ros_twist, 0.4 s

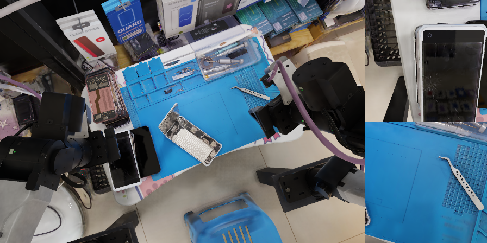R 224 -201 196, 45 20 -87, 32 -95 -5, 90. L 242 211 160, 10 -1 -100, -5 -100 0, 90. Camera 156 23 745, 15 -5 -99, -30 -95 0

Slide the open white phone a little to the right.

right_twist: {linear: {x: -0.034, y: 0.117, z: -0.084}, angular: {x: 0.06, y: -0.06, z: 0.24}}
right_gripper: {position: 0.090}
left_twist: {linear: {x: -0.010, y: -0.047, z: -0.056}, angular: {x: 0.02, y: 0.13, z: 0.00}}
left_gripper: {position: 0.090}
